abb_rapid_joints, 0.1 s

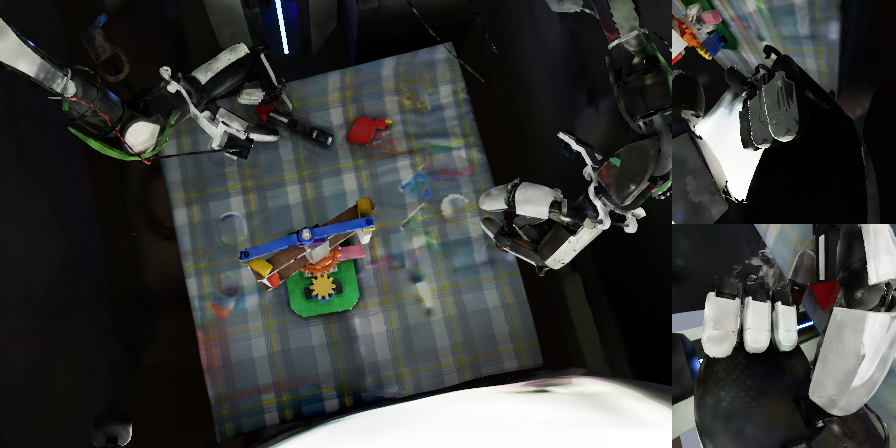R joints -53 -67 61 -90 63 -97, 268 -50 13, 32 41 -85, 78 -63 -1, 28, tips 39 102 72, 40 49 77, 22 77 8, 37 76 -6, 51 75 -20. L joints 11 -77 127 -38 65 36, 512 194 145, -7 -99 -10, 51 5 -86, 23, tips 45 -94 67, 42 -43 69, 27 -70 9, 41 -69 -5, 55 -66 -17. Camera 666 -52 1104, -19 5 -98, 23 97 0
T_ROB_R: MoveAbsJ [-53.0,-67.2,60.9,-90.2,62.8,-97.0], vmax, fine, tool0;
T_ROB_R: g_MoveTo 27.7;
T_ROB_R: Set_thumb [38.8,102.0,71.8];
T_ROB_R: Set_index [40.5,49.0,77.0];
T_ROB_R: Set_middle [21.8,77.4,7.5];
T_ROB_R: Set_ring [37.4,75.9,-5.5];
T_ROB_R: Set_little [51.2,75.0,-19.6];
T_ROB_L: MoveAbsJ [10.6,-77.4,127.0,-37.5,65.5,36.2], vmax, fine, tool0;
T_ROB_L: g_MoveTo 23.1;
T_ROB_L: Set_thumb [44.6,-93.9,67.4];
T_ROB_L: Set_index [42.3,-43.4,68.5];
T_ROB_L: Set_middle [26.6,-70.1,8.6];
T_ROB_L: Set_ring [41.1,-68.6,-4.9];
T_ROB_L: Set_little [55.0,-66.2,-17.4];

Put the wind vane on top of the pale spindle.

T_ROB_R: MoveAbsJ [-53.1,-67.6,61.2,-90.1,62.7,-97.2], vmax, fine, tool0;
T_ROB_R: g_MoveTo 22.8;
T_ROB_R: Set_thumb [38.8,101.6,71.8];
T_ROB_R: Set_index [40.5,49.3,76.9];
T_ROB_L: g_MoveTo 29.6;
T_ROB_L: Set_thumb [44.6,-93.2,67.2];
T_ROB_L: Set_index [42.3,-44.0,68.4];
